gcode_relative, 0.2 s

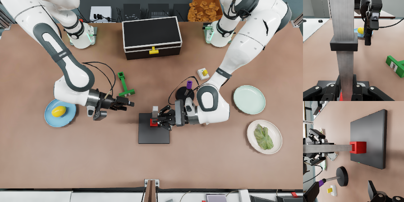R 588 -105 179, 6 82 -57, 1 -57 -82, 89. L 650 30 157, 0 -91 -42, -100 0 0, 23. Camera 820 19 943, -33 -1 -94, 0 100 -1

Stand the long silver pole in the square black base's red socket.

T2 G91 G1 X-0.1 Y0.0 Z-5.9 A0.0 B0.0 C0.0 S0.0
